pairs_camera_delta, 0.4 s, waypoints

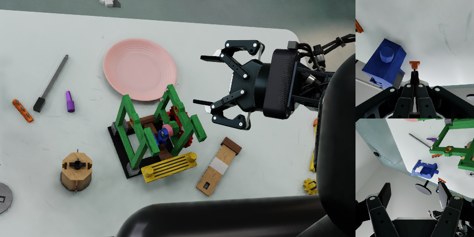R 41 -66 670, -81 -15 57, -18 98 2, 72. L -474 4 761, -41 -24 88, -78 60 -21, 2. Camera 857, 27 -45 -85

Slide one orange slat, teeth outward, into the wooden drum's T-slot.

R: position x=+0 y=+0 z=+0 grip=+1 | L: position x=+56 y=+17 z=-19 rotation rx=-10.4 ry=+12.8 rz=-19.1 grip=-2
